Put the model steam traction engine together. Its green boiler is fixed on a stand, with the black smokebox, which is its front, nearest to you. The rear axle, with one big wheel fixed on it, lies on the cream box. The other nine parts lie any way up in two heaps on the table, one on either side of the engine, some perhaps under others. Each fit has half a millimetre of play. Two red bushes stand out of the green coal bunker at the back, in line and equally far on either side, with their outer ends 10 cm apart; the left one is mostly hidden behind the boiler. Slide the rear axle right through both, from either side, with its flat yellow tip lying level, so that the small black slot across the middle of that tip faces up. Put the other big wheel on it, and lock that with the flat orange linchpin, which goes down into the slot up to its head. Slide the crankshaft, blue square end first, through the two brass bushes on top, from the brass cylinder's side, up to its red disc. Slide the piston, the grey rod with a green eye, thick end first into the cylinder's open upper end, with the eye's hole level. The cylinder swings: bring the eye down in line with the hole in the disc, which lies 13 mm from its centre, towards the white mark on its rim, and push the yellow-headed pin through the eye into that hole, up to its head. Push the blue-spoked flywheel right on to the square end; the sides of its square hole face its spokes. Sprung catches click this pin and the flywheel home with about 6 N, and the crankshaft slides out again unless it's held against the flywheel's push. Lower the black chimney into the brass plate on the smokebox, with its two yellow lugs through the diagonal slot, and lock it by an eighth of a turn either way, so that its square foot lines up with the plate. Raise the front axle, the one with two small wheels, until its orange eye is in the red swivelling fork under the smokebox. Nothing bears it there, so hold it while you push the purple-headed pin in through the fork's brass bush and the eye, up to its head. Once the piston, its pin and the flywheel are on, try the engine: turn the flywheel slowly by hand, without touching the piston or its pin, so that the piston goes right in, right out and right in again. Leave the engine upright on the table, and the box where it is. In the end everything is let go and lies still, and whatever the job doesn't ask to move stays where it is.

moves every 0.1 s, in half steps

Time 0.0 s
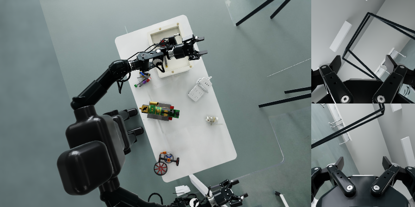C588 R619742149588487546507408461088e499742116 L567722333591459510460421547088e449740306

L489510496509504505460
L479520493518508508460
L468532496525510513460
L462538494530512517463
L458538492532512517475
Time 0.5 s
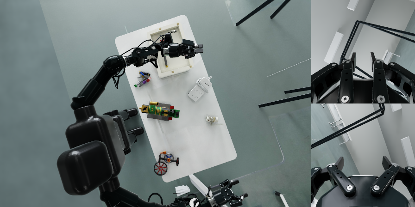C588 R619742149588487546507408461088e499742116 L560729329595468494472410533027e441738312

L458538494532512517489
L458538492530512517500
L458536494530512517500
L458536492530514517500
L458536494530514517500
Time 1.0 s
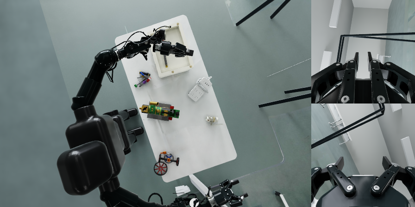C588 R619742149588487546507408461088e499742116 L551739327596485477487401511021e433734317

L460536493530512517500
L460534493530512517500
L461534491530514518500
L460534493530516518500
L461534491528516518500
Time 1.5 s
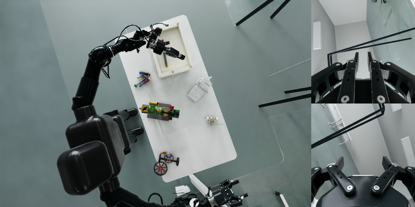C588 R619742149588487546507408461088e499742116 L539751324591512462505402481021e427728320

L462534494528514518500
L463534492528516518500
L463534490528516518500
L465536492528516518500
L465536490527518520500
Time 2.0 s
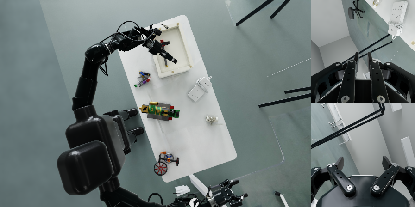C588 R619742149588487546507408461088e499742116 L530760321582536455516411457021e424724321

L465534490525518519500
L466534493525518519500
L465536490525518519500
L468536489526518517500
L466536489523520518500
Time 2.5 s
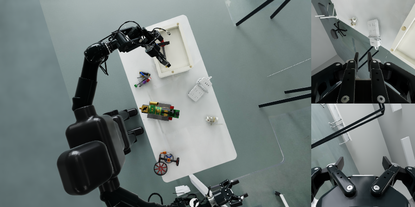C588 R619742149588487546507408461088e499742116 L519772319563563455522429433021e425719320

L466536489523520518500
L465538490525522519500
L465538486523524520500
L467538487523522520500
L467536485523522518500
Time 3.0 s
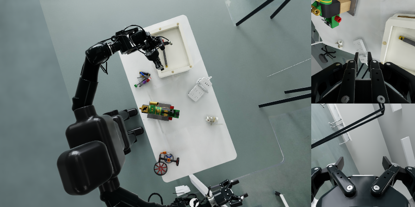C588 R619742149588487546507408461088e499742116 L509783317541582460518450415021e429713318

L467538487523524518500
L467540487523524518500
L467540485523524518500
L467540487523526518500
L466540489521526518500e529480482
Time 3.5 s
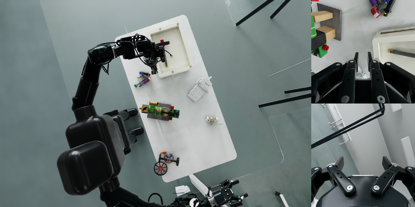C588 R619742149588487546507408461088e499742116 L501792316521594472507470405021e432711316

L468540487521526518500e532478479
L469542492523526520500
L471544492521526518500
L472548495521528518500
L475548494521528518500e544492470
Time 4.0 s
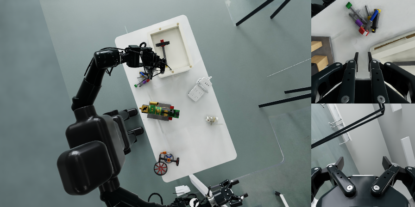C588 R619742149588487546507408461088e499742116 L493803315500599489487489401021e440709312

L477550494520528517500e547492465
L477548499522528516500
L478550501522528516500
L477552499520530517500
L478552501522530516500e550514458
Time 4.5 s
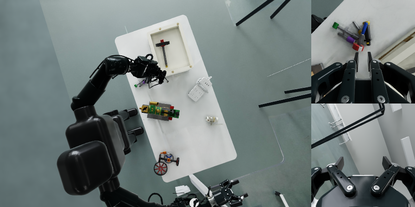C588 R619742149588487546507408461088e499742116 L487817315485598512462505408021e452711303

L479554499520530515500e550514451
L481550500522530516500
L481552500523530514500
L482552498517526512500
L484548499513520511500e533534458
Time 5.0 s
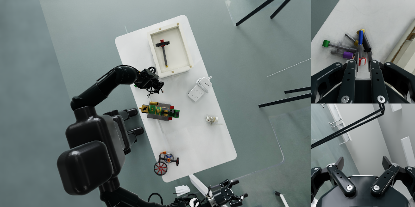C588 R619742149588487546507408461088e499742116 L483830316480592533440515422021e461718294

L489538501512516508500e530528455
L496518501506510506500
L499518497
L501520503
L498522499
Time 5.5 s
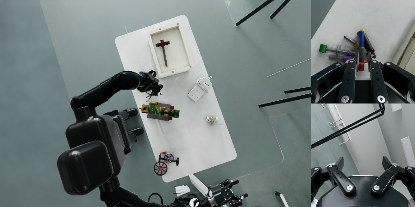C588 R619742149588487546507408461088e499742116 L482836316478590538435516426021e465723289

L500516500
L500516500e507510485
L500516500e508510484
L499514502
L500512500
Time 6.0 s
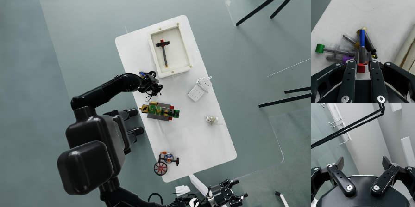C588 R619742149588487546507408461088e499742116 L482839316478590538435516426021e466726287

L498506499
hold
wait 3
L502506501
L502512501503500499500
L502512501
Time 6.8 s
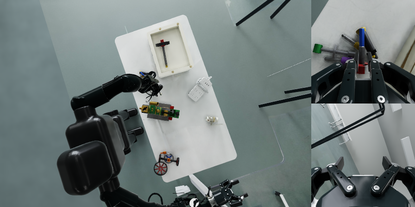C588 R619742149588487546507408461088e499742116 L482841317479590539435517426021e466728287

L501514498
L503514499
L501514498
L500514500
L498514499
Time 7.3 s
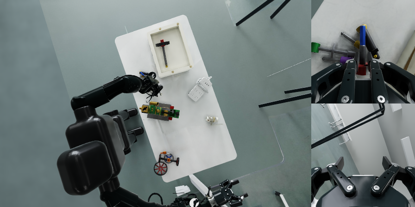C588 R619742149588487546507408461088e499742116 L482844316479590539435517426021e466731286

L498512499
L500510500
L500508500
L500504500
hold
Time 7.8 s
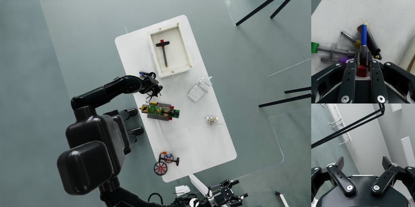C588 R619742149588487546507408461088e499742116 L482846316479590539435517426021e466733286

L500502500500500500479
L500502500500500500479
L501500498500500500487
L501500498500500500487
L501500498500500500487
hold
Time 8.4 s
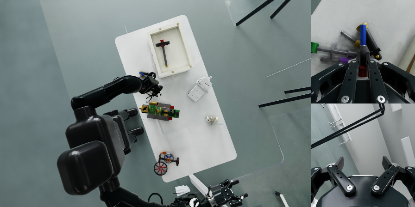C588 R619742149588487546507408461088e499742116 L482846316479590539435517426014e466733286

hold
hold
hold
L501474498
L501446498
L508446496501484492490
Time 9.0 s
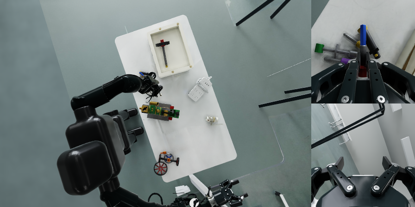C588 R619742149588487546507408461088e499742116 L482840315479590538437517424014e466728286

L511460487500468487490
L512476477498464487490
L517482474499464485490
L516488472498464487490e503484491
L516492472498466487490e507486485
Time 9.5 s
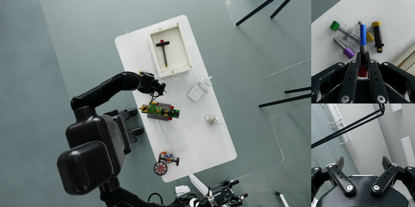C588 R619742149588487546507408461088e499742116 L484836308478593529465520409014e465723288

L519494475501468485490
L516496472498466487490
L515498469498466487490
L517498470500466487490
L517502470500466487490
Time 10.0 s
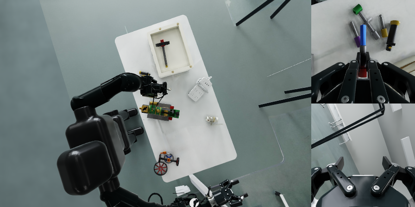C588 R619742149588487546507408461088e499742116 L488836299481596522499522402014e466721286

L517504470498466487490
L513510473498466487490
L512514477500470487490
L504512487500482494490
L499514496498494499490
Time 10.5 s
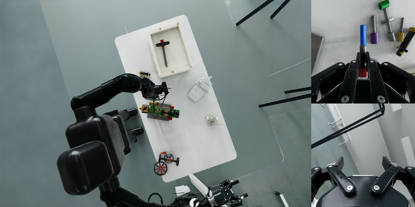C588 R619742149588487546507408461088e499742116 L491839292487598516528519406014e467722286

L502516501
L500516500500498500490
L500516500
L501516503
L502514501
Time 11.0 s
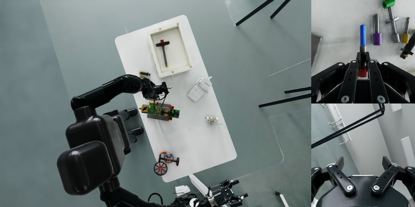C588 R619742149588487546507408461088e499742116 L491843292487598515529519406014e467726285

L500512500501500498490
L499508502
L497502501
L499500502
hold
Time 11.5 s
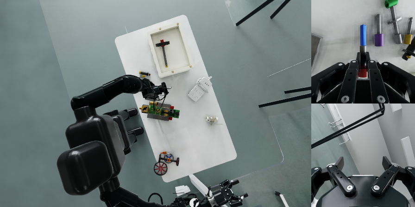C588 R619742149588487546507408461088e499742116 L491844292487598515529518406014e467727285

L501500504
L501500504
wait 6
L500504500502498501490
L502510501
L500516500504500501490
L500516500506500502490
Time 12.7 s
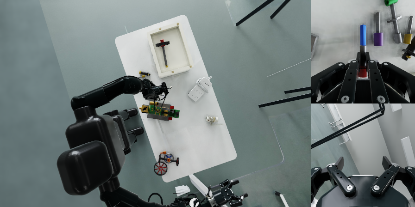C588 R619742149588487546507408461088e499742116 L492846293487598517530520407014e467729284

L501514498
L501514498504498499490
L498510499
L499508497
L500500500
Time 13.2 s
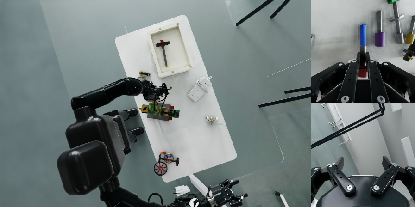C588 R619742149588487546507408461088e499742116 L492848293487597520531523408014e468732283

L500500500
hold
hold
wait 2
L500500500500500500514
L500500500500500500514
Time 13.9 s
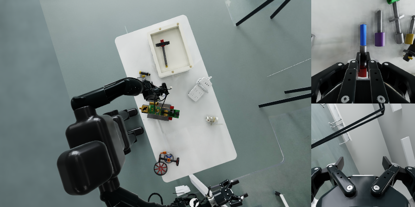C588 R619742149588487546507408461088e499742116 L492848293487597520531523408019e468732283

L500500500500500500511
hold
hold
hold
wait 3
L492478491
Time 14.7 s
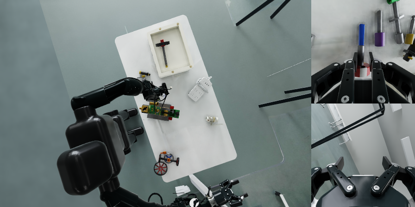C588 R619742149588487546507408461088e499742116 L491848293487597520531523408026e467731283

L485454482
L503440491488504492500
L521436501478506484500
L533458520479504482500
L535486520482504485500
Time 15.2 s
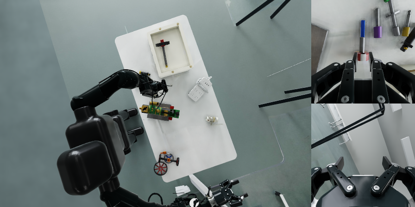C588 R619742149588487546507408461088e499742116 L495836293497600507527508404026e464719290

L529500520484502490500
L519500513489502494500
L508508509497500497532
L502516501498500499532
L501518498498500499520
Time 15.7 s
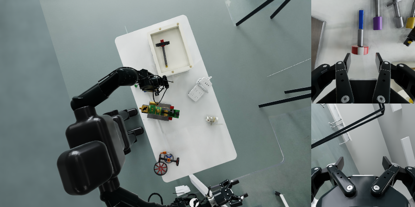C588 R619742149588487546507408461088e499742116 L498838295501600501527501404055e462722294

L501516498
L501516498
L501516498
L501514498
L501508498
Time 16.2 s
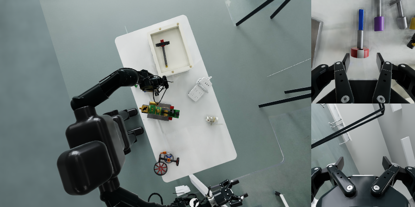C588 R619742149588487546507408461088e499742116 L498842295501600501527501404057e462725293

hold
hold
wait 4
L501500496498504493500
L503502492496508488500
L499500491494510485500
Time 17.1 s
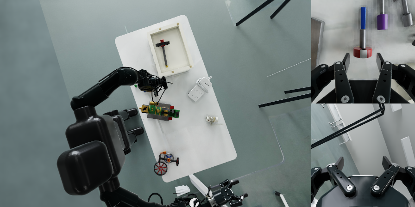C588 R619742149588487546507408461088e499742116 L499842294507600499522497403057e461724295

L498500493494510485500
L496500494494510485500
L497500495494510485500
L494508498496506492500
L493514502
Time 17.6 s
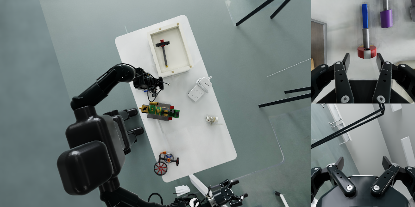C588 R619742149588487546507408461088e499742116 L499843292518598493514491401057e459724298

L497512501
L498508499
L500506500
L499504502
hold
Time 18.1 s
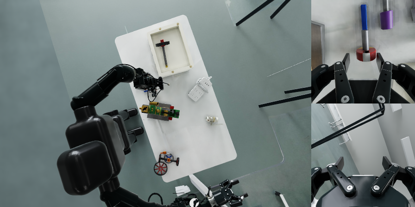C588 R619742149588487546507408461088e499742116 L499845292518598493514491401057e459725298

L498500499498500499460
L498500499500500500460
L497500501500500500460
L497500501500500500462
L497500501500500500462
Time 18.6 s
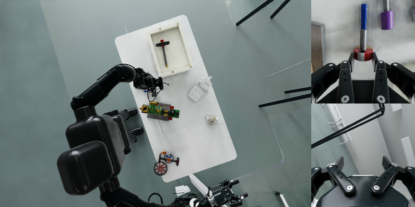C588 R619742149588487546507408461088e499742116 L499845292518598493513490401039e459725298

L499500502500500500462
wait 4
L500500500500500500520
L500500500500500500520
L500500500500500500517
hold
hold
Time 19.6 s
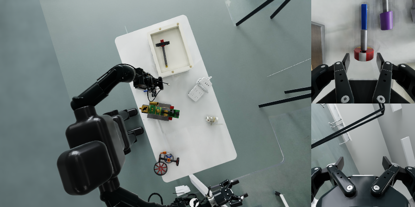C588 R619742149588487546507408461088e499742116 L499845292518598493513490401057e459725299

hold
hold
L500478500
L500454500
L504442501
